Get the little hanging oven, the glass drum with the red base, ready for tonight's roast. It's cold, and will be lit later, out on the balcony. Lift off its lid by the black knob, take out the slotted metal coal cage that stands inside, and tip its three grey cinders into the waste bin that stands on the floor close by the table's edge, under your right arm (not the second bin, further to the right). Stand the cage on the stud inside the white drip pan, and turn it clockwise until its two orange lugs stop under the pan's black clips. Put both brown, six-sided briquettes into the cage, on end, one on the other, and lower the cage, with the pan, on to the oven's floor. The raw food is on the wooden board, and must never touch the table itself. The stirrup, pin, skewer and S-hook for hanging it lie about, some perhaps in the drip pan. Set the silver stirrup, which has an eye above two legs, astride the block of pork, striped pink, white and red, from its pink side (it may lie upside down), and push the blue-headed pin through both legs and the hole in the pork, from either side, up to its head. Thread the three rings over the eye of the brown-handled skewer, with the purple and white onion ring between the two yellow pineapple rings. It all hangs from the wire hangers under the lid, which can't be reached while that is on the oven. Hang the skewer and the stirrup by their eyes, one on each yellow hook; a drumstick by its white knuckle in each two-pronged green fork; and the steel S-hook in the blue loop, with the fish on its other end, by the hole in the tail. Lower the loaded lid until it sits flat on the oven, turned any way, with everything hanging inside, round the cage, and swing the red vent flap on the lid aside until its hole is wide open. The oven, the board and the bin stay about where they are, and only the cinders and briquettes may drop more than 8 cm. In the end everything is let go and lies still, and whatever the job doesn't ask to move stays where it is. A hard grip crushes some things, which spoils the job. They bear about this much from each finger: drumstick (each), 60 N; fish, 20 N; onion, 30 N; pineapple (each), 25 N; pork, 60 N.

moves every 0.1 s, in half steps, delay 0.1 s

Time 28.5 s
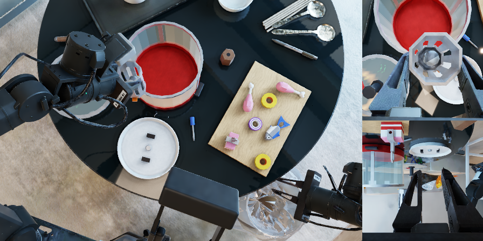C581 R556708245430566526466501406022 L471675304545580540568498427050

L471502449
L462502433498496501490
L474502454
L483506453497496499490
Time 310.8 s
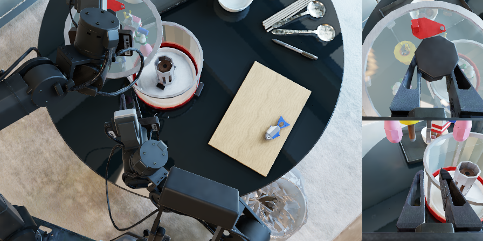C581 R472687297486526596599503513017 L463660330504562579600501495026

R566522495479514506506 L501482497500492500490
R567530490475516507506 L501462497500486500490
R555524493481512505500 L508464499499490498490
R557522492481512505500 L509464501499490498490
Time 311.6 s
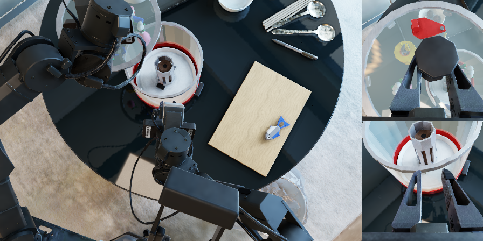C581 R493698294499552585599515492025 L463647330493562578600500509026

R557522492481512505500 L504506499
R561520492481514507500 L504508499
R564526489476516509500 L504508499
R553518493481512507500 L503508497
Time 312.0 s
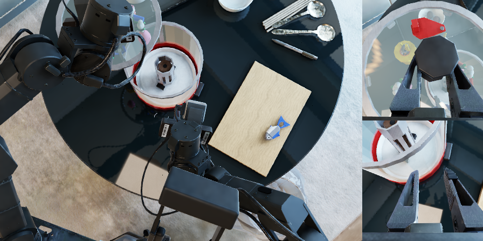C581 R505704291504566575596517480028 L463647330493562578600500509026

R556516496481512507505 L504506499
R561520492478516510505 L502504499
R555518493481512505500
R558518496481514505500
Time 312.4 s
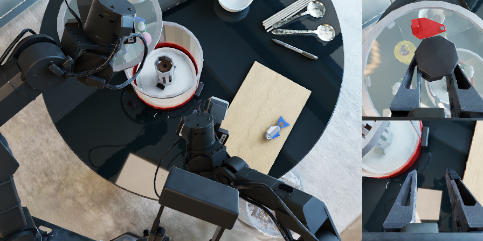C581 R516709290508576565594517469033 L464648330493562578600501509026

R560522490478516510500
R556518494481514507500
R558518496481514507506
R559524491477516508506
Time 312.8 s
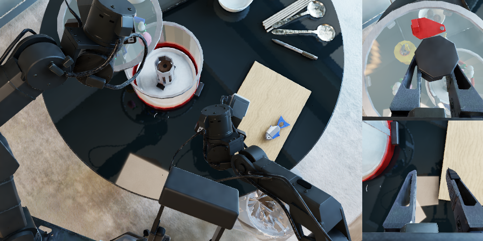C581 R525714288508585552589517458035 L464648330493562578600501509026

R555522493481514507500
R557522494481514507500
R560526490477516508500
R554520495481514505500
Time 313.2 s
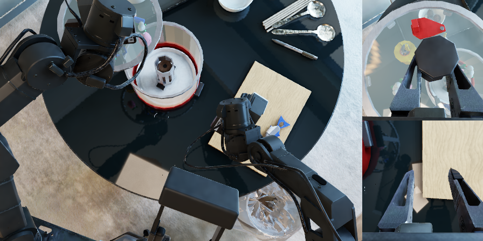C581 R538719286508593536583514446038 L464648330493562578600501509026

R556524494481514505506
R558528489476516509506
R554524491481514507500
R556524494481516507500
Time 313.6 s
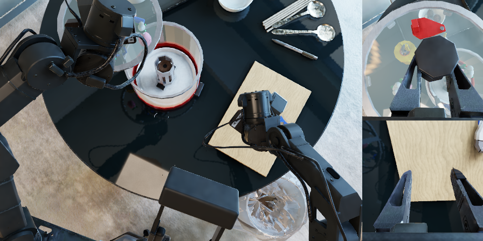C581 R548724284507597523578509438044 L464648330493562578600501509026

R550522492479514508500
R553524493481514505500
R533514498491510503500
R523510500492508503505
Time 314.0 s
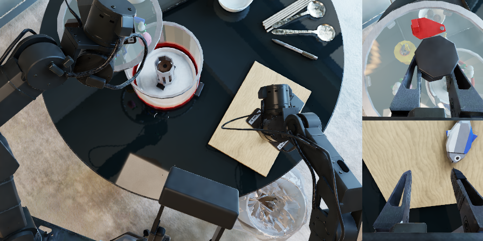C581 R556728282504599511573505432044 L464648330493562578600501509026

R522510496491508503505
R525512497491508503500
R523510498492506503500
R516508498494506502500
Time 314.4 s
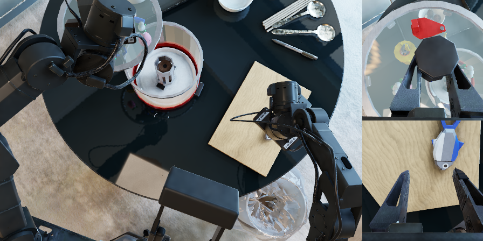C581 R560730281502600505570502429048 L464648330493562578600501509026

R515506499494504502500
R514506497495504504500
R515506499495504504500
R515506499494504502500
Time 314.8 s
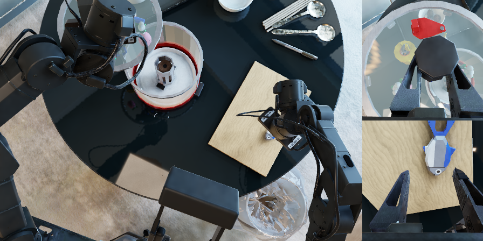C581 R563731281500600501568501427048 L464648330493562578600501509026

R507504502
hold
hold
hold
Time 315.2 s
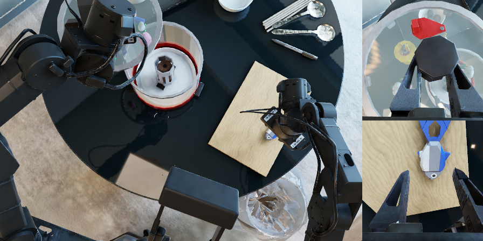C581 R564731281500600500568500426048 L464648330493562578600501509026

R495512498
R494522496502498499500
R493526492
R495520491
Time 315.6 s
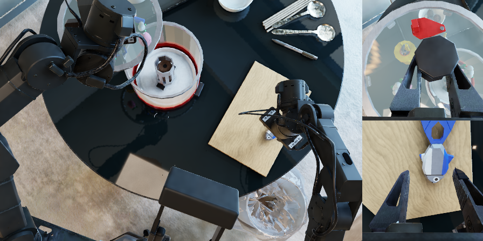C581 R563735280500600500568500427048 L464648330493562578600501509026

R499512498
R502510499
R502512499
R502514499
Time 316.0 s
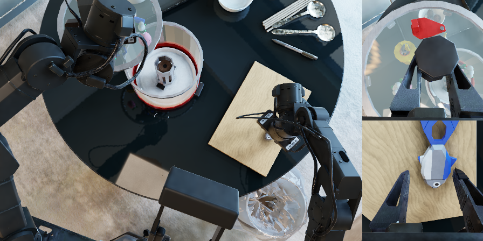C581 R562738280500600500568500427048 L464648330493562578600501509026

R502512499
R502508499500498500495
R502504499498498501495
R502502499500500500491
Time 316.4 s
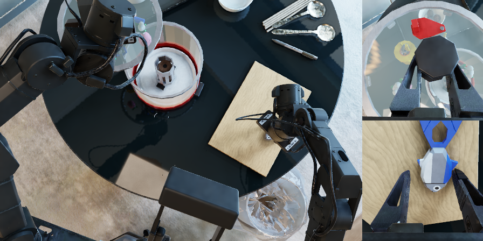C581 R563739280500600501569500428045 L464648330493562578600501509026

R502502499500500500491
R501500502500500500491
R500500500500500500491
R500502500500500500491
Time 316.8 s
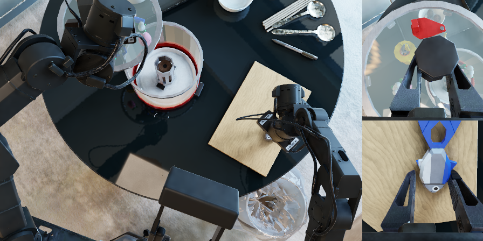C581 R563739280500600500569500427032 L464648330493562578600501509026

R500502500500500500492
R501500502500500500495
R501500502500500500495
R500502500500500500506
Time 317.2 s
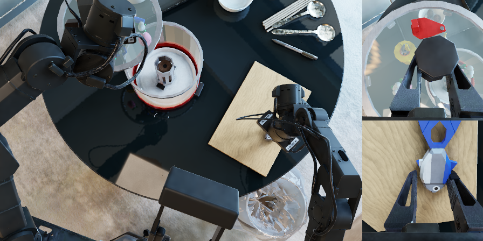C581 R563739280500600500569500427032 L464648330493562578600501509026

hold
hold
hold
R496470501
R494438502
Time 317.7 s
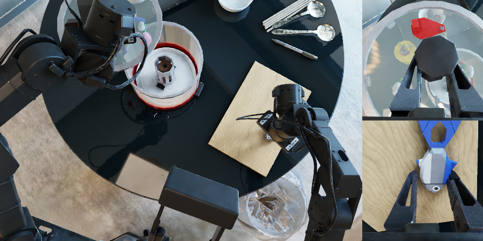C581 R563739280500600500569500428032 L464648330493562578600501509026

R479418506512496498500
R461408516524490495500
R443418513530484493500
R431436510531480493500
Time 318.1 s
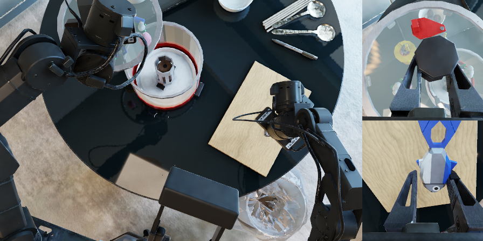C581 R557724283503599512573507432032 L464648330493562578600501509026

R426446508531478493500
R426448508533480492500
R429448509534482494500
R431452509532480495500
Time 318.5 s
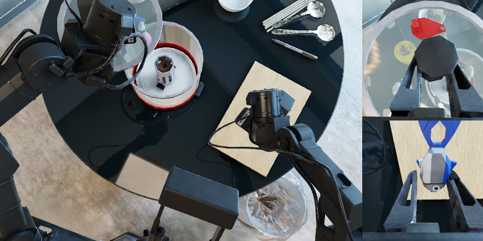C581 R543715286505594535582516445032 L464648330493562578600501509026

R456468503520488497500
R456470503522488496500
R448464511529486491500
R455470504522488496500
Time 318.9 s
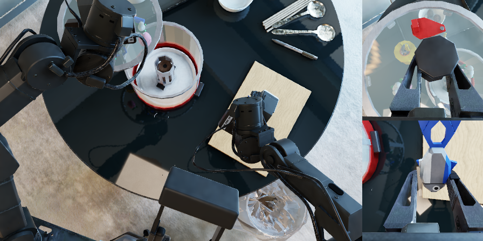C581 R532709288504585553588522458032 L464648330493562578600501509026

R452472503520488497500
R450466508527486492500
R455470504520488497500
R452474503520488497500
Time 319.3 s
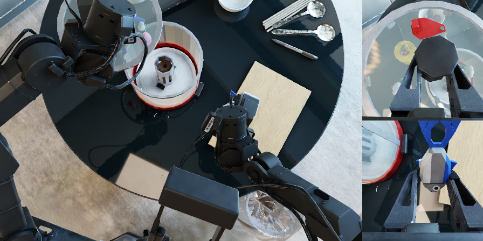C581 R523704290501577564592524469032 L464648330493562578600501509026

R448472511528486494500
R455478504521490499500
R451482501520488497500
R445476507526484490500
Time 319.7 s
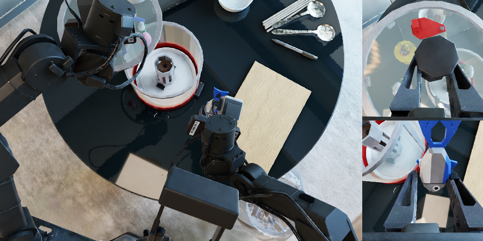C581 R514699293498563577595524482032 L464648330493562578600501509026

R427470510534482494500
R424474507534482494500
R454488502518488498500
R454488502518488498500
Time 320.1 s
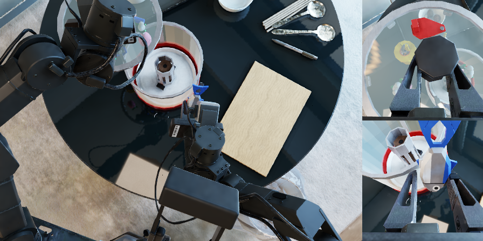C581 R503695294493549587597522496032 L464648330493562578600501509026

R443478508528484494500
R429472511535482496500
R422480508532482495500
R425482511534482494500
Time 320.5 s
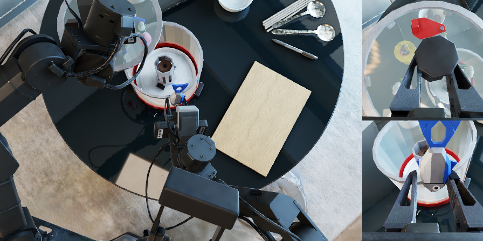C581 R492691297485531594598515511032 L464648330493562578600501509026

R426478513535482496500
R430482513535482496500
R434484512530484495500
R456490508518490498500
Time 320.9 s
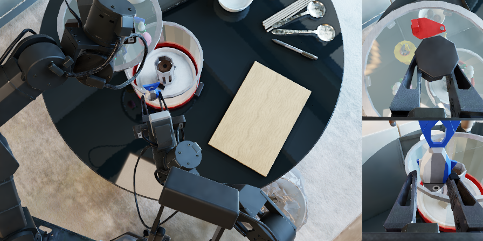C581 R478689299473510596596506526032 L464648330493562578600501509026

R466488512515492499500
R470484517516494498500
R475482520515496499500
R481490513508496499500
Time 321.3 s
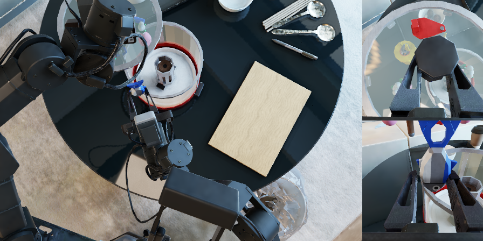C581 R472687302468500595595501532032 L464648330493562578600501509026

R488492513
R495488515
R497486516
R497486516
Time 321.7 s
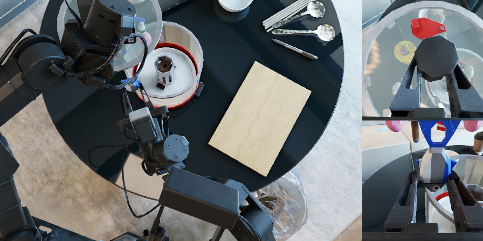C581 R470686304468500595595501532032 L464648330493562578600501509026

R495490515
R495490515
R497492510
R500492504
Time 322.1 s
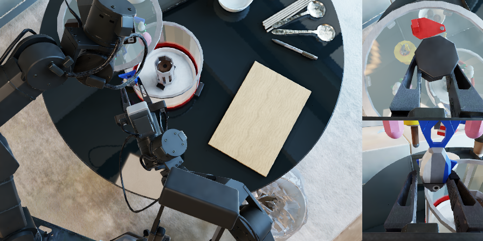C581 R469685307468500595595501532032 L464648330493562578600501509026

R501496502
R500496500
hold
R500496500
R500496500
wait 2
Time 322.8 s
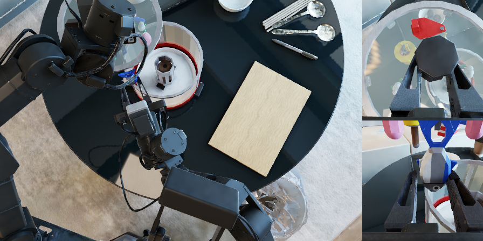C581 R469685307467500595595500533032 L464648330493562578600501509026

hold
R500490504
R498482507
R500486511
R500492513
R502498510
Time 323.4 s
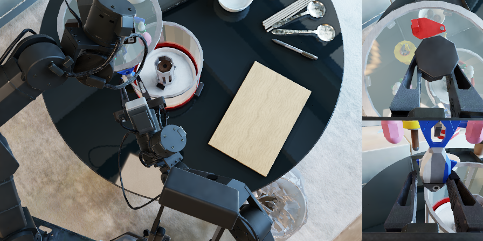C581 R469683309467500595595501533032 L464648330493562578600501509026

R502500506
R498504501
R498506501
hold
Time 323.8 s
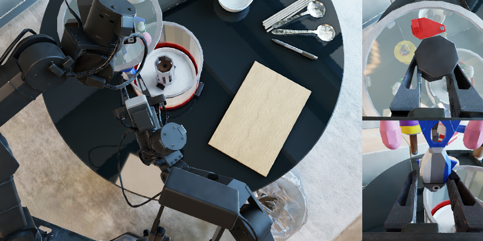C581 R469682309468499595595501532032 L464648330493562578600501509026

hold
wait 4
R501504502
R498504505
R497504510
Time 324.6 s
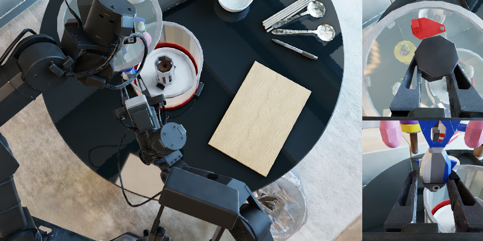C581 R469683310468500595595501532032 L464648330493562578600501509026

R496502512
R498502511
R497504510
R496508508
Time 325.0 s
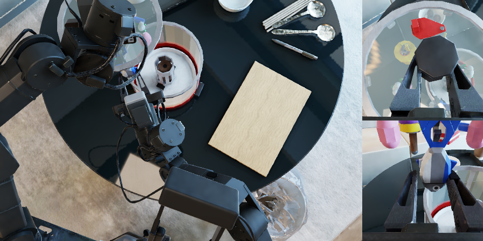C581 R468684312468499595595501532032 L464648330493562578600501509026

R496510508
R497510510
R499510509
R498508507
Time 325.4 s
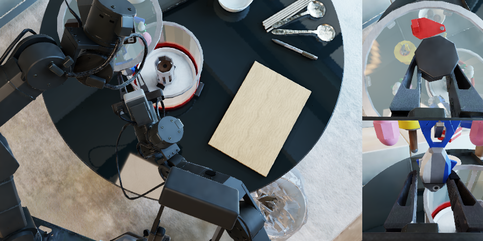C581 R468685313467500595595501533032 L464648330493562578600501509026

R499504503
R498502501
hold
hold
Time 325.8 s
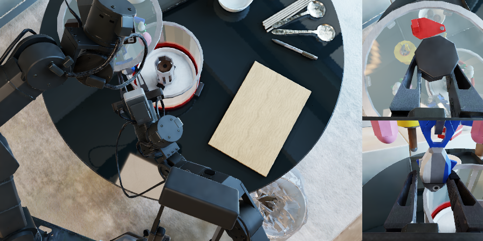C581 R468686314468500595595501532032 L464648330493562578600501509026

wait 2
R500500500500500500514
R500500500500500500513
R500500500500500500509
hold
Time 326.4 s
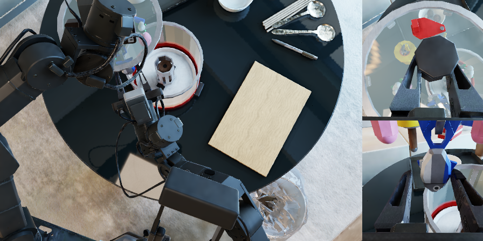C581 R468686314468500595595501532044 L464648330493562578600501509026

hold
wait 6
R509498471
R515494443
R510496452
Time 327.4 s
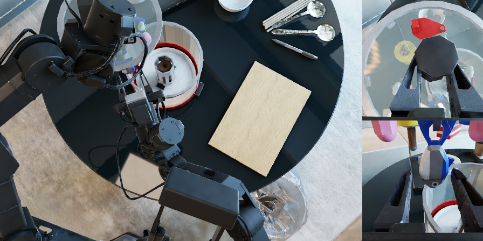C581 R469686308467499594594501533044 L464648330493562578600501509026

R513492448
R525498440
R550498450 L508502499500508500490
R563498468497498497500 L516504498500518500490
